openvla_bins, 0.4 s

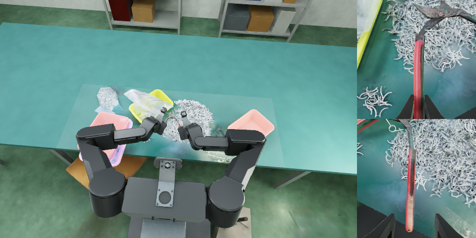R 34 65 1126, -21 4 98, 93 -29 21, 37. L -97 39 1180, 26 6 96, 84 48 -25, 9. Camera 1229, 2 -52 -85

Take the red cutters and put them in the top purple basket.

134 128 117 129 128 128 98 81 124 123 119 125 151 0
